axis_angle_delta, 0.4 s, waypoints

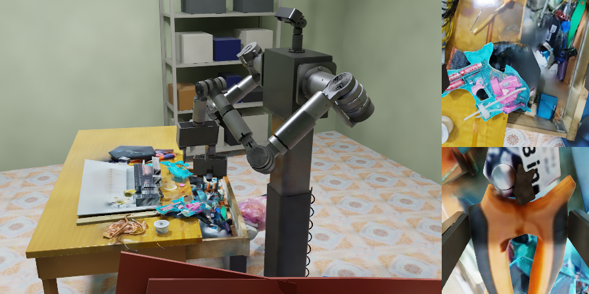R 340 -127 -44, 1 0 -100, 91 -43 1, 56. L 477 103 208, 2 -25 -97, -100 2 -3, 80. Camera 935 1682 855, -32 -88 -34, -94 34 0

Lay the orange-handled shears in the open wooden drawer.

right position: 0.0 0.0 -0.6; rotation: 0.46 0.24 -0.85 0.7; gripper: 7.6
left position: 0.0 -0.1 -0.1; rotation: 0.99 -0.14 -0.09 0.2
